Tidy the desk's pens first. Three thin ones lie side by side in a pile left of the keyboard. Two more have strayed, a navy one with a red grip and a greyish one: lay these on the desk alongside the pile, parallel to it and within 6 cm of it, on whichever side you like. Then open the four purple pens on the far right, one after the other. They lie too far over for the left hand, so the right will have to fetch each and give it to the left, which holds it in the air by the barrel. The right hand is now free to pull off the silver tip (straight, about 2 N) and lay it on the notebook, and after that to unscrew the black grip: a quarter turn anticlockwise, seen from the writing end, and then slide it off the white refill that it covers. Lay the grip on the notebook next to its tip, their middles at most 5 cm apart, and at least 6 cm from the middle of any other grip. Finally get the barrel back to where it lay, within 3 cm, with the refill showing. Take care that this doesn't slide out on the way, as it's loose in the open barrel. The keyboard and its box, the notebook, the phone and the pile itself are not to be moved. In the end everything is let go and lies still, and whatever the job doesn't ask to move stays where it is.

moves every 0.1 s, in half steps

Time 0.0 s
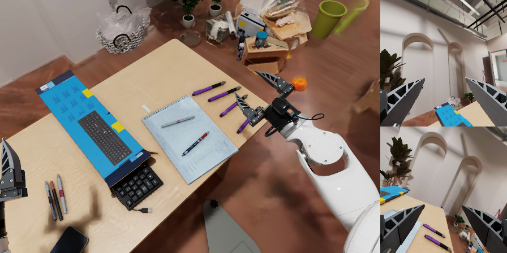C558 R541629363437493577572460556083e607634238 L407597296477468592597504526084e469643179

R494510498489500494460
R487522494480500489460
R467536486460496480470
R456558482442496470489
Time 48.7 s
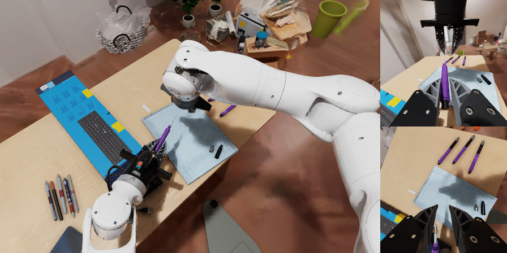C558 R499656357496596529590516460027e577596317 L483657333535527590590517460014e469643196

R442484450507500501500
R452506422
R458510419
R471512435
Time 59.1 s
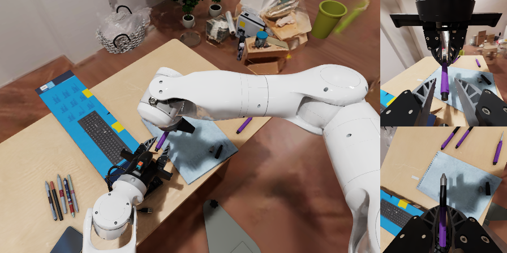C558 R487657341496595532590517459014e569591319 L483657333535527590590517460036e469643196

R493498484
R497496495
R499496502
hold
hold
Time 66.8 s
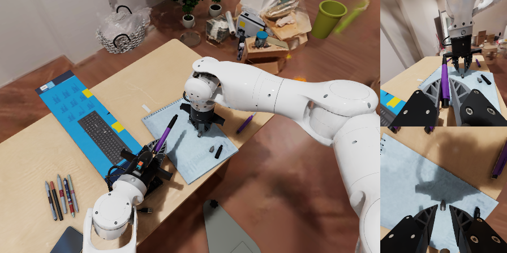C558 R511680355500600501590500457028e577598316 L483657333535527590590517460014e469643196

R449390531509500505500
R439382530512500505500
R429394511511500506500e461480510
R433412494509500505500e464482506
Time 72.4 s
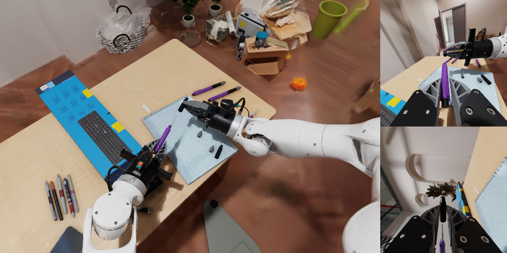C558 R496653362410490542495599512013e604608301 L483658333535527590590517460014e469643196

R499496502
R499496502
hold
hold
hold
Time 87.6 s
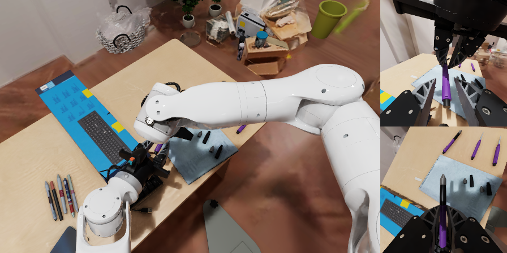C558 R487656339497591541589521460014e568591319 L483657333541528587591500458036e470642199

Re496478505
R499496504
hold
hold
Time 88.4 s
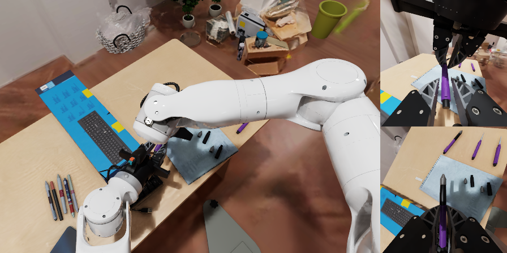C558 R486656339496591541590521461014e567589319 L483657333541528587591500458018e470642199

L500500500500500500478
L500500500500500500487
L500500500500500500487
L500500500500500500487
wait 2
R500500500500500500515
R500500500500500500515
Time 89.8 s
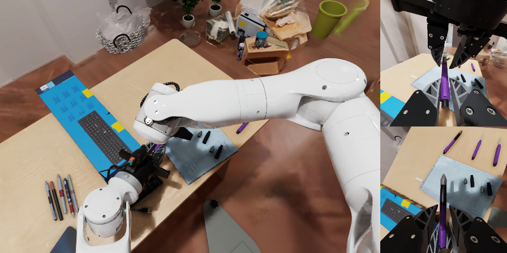C558 R486656339496591540590521461027e568588319 L483657333541528587591500458014e470642199

R509500518489500501500
R520498539478498505500
R524498553469496506500e533484501
R529496563471500507500e526484500
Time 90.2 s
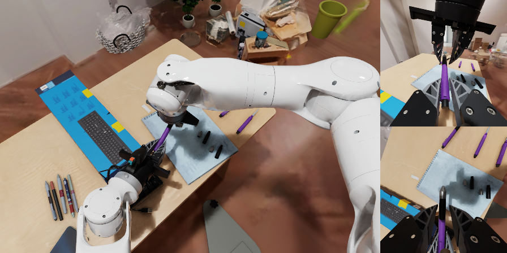C558 R490656346492597523591516461027e572587319 L483657333541528587591500458014e470642199

R526494557475500505500
R516496534485500503500
R508498519493502502500
hold
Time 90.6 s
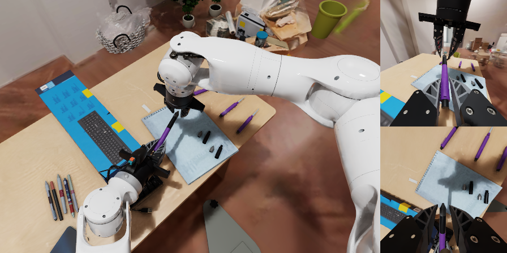C558 R493656353490599514590515460027e574586319 L483657333541528587591500458014e470642199

hold
hold
hold
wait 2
R501500498500500500472
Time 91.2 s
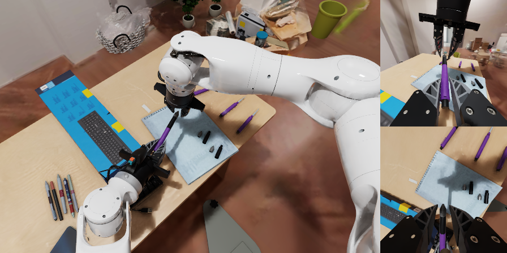C558 R493656353490599513590515459027e574587319 L483657333541528587591500458014e470642199

R501500498500500500472
R500500500500500500485
R498500499500500500487
R498500499500500500487
R500500500500500500487
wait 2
R502500507
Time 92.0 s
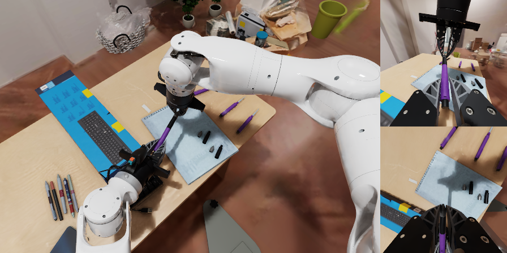C558 R493656353490599513590514459013e574587319 L483657333541528587591500458014e470642199

R507498514
R513498526
R516496537
R515496533
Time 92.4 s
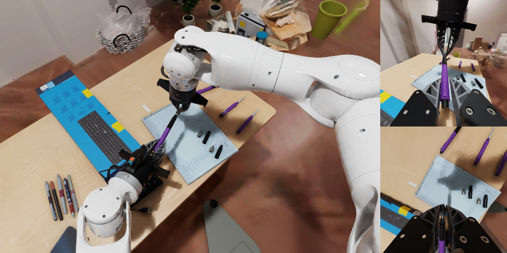C558 R495656357490599513590514460013e574587319 L483657333541528587591500458014e470642199

R511496524
R506496515e498510499
R504496508e498510499
hold
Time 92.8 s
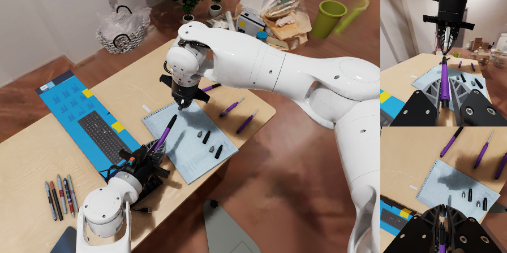C558 R496655360490599513590515459013e574588319 L483657333541528587591500458014e470642199

hold
R505516509500500497490
R510534516495500496490
R520574526491500492490
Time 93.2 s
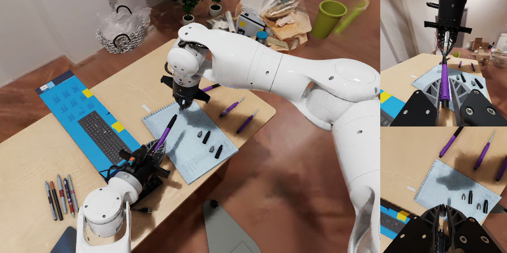C558 R497660362492599511591512459013e572589319 L483657333541528587591500458014e470642199

R526604534488502490490
R528618528485502487490
R523616522485502490490e428558480
R514588511491504492490e444552480
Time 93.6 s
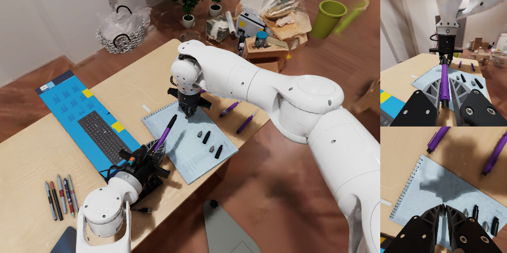C558 R502682368499600502591502459013e561597317 L483657333541528587591500458014e470642199

R507560501493504496490
R500528503
R503514503
R502506501500500500514
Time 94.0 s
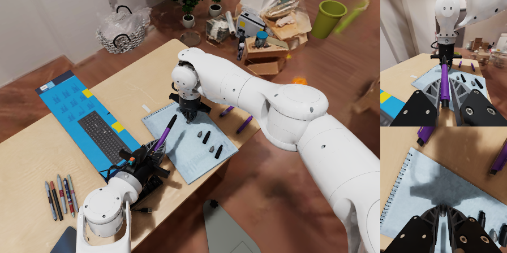C558 R502688368500600499591500458014e556601315 L483657333541528587591500458014e470642199

R500504500500500500508
R500502500503500500506
hold
hold
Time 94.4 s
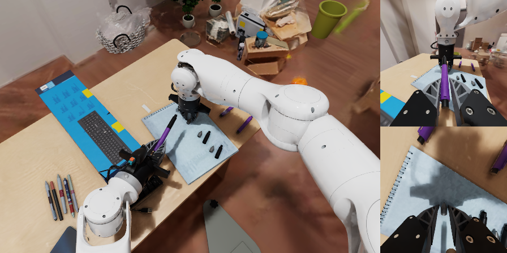C558 R502688367499600500591501458021e556601315 L483657333541528587591500458014e470642199

R505500504
R503500503
hold
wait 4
R500488500500500500507
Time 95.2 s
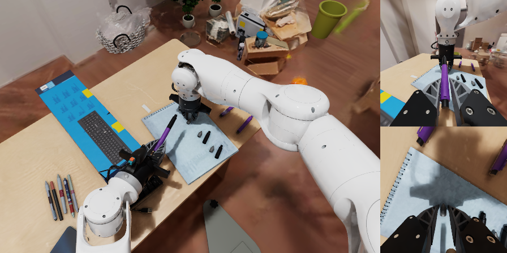C558 R502688368500600500591500458023e557601315 L483657333541528587591500458014e470642199

R500476500500500500507
R493436496502500501500
R485406493505500504500
R474380484511498506500
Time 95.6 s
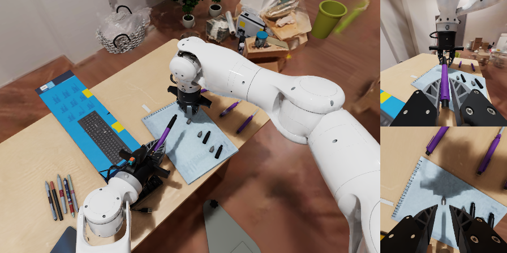C558 R502677367500600502590501457028e562597317 L483657333541528587591500458014e470642199

R472374472512498505500
R461394453511496506500e529478506
R460420439509498505500e517486504
R460466429
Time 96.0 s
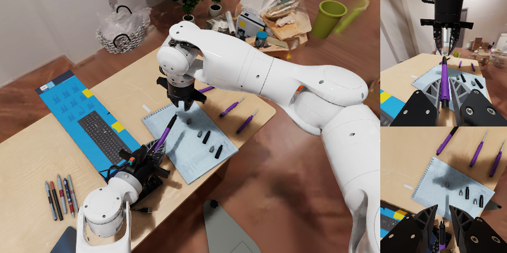C558 R495655357497599510590507457028e568592319 L483657333541528587591500458014e470642199

R463494428
R474510443
R482510459
R492506481e497486503
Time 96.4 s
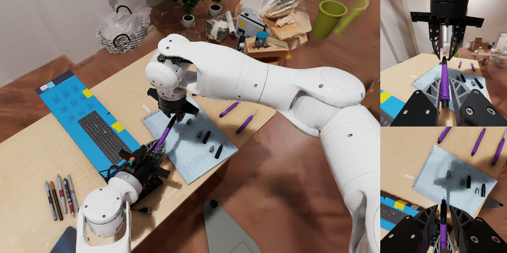C558 R490656347497599511590508458028e568593319 L483657333541528587591500458014e470642199

R496504489e499480504
hold
hold
hold
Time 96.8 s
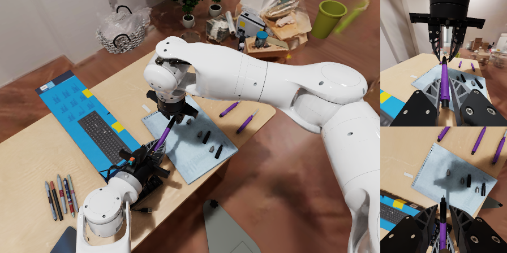C558 R490656347497599511591507458028e568590319 L483657333541528587591500458014e470642199

hold
R498500499500500500472
R500500500500500500472
R500500500500498500485
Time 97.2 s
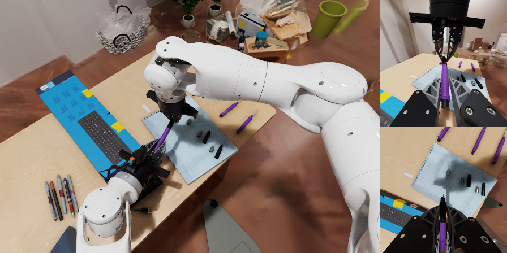C558 R490656347497599511591507458013e568590319 L483657333541528587591500458014e470642199

R498500499500498500487
R500500500500500500488
R500500500500500500488
R498500499500500503490
R498500499502500504490
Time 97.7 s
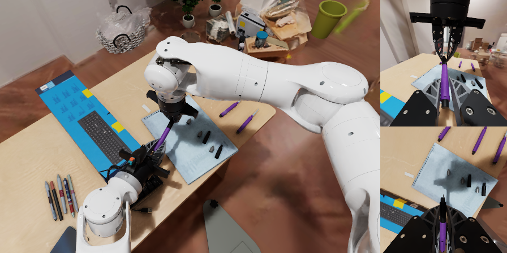C558 R490656347496599511591508459013e570591319 L483657333541528587591500458014e470642199

R498500499509498520490
R498500499518496538490
R501498498524494553490 L504500498
R501498498529494560490 L504500498
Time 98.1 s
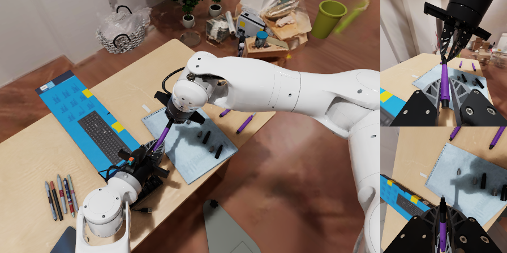C558 R488656347466591524584541465013e587592315 L482658333540528587591500458014e470642198

R504498498529494563490 L506498499
R505496497529494563490 L506498499
R507496498530494561490 L507498498
R507498498530494561490e560504459 L506500499
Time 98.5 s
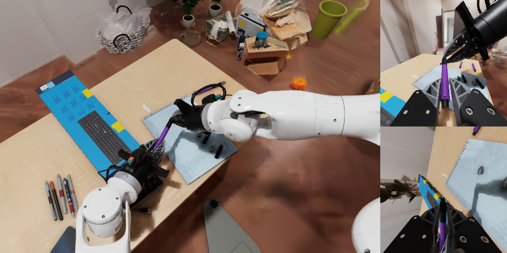C558 R488655347432563537560577479013e606591307 L482657333540528587591500458014e470642198

R505500497530494561490e534520468 L506502499
R507502498529494563490 L506504499
R505504497527494561490 L504504498
R504506498527496558490 L501504498
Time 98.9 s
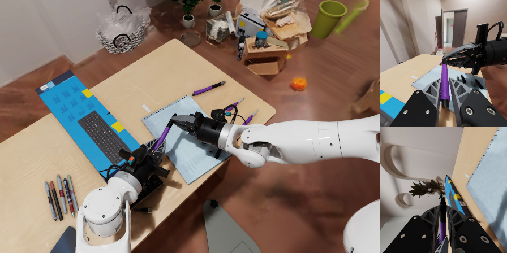C558 R488654347410510543513599504013e608600302 L483657333541527587591500458014e470642199

R503506497520496545490 L501504498
R501506498514498530490
R500502500507498514490
hold
